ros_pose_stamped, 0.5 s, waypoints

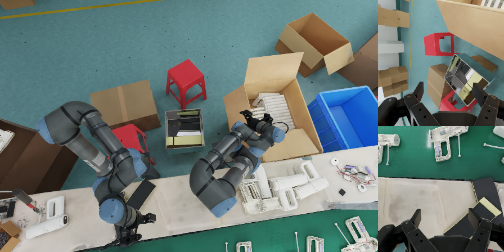R 361 -223 1033, 23 18 -96, 7 -98 -16, 88. L -166 425 933, -71 -29 -64, 60 23 -76, 88. Camera 324 -2 2049, -40 6 -92, 14 99 0
right_pose: {position: {x: 0.3611, y: -0.2235, z: 1.0331}, orientation: {x: -0.989, y: -0.026, z: -0.119, w: 0.086}}
right_gripper: {position: 0.0876}
left_pose: {position: {x: -0.1661, y: 0.4254, z: 0.9331}, orientation: {x: -0.509, y: -0.750, z: 0.351, w: 0.233}}
left_gripper: {position: 0.0876}

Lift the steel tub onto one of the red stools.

right_pose: {position: {x: 0.2389, y: -0.1061, z: 0.8960}, orientation: {x: -0.991, y: -0.025, z: 0.069, w: 0.108}}
left_pose: {position: {x: -0.1660, y: 0.4253, z: 0.9329}, orientation: {x: -0.509, y: -0.750, z: 0.351, w: 0.233}}
